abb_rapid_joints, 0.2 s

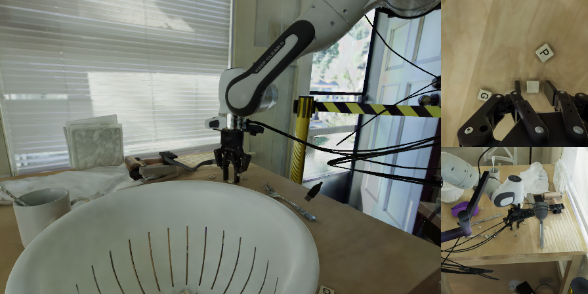R joints -26 52 4 -86 -5 137 -83, 650 -275 13, 0 0 -100, -89 45 0, 42. Camera 514 451 293, 23 -95 -23, -97 -24 1
MoveAbsJ [-26.1,51.5,3.6,-85.6,-5.1,136.5,-83.0], vmax, fine, tool0;
g_MoveTo 41.9;

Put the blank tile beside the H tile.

MoveAbsJ [-26.1,51.5,3.6,-85.6,-5.1,136.6,-83.0], vmax, fine, tool0;
g_MoveTo 2.2;
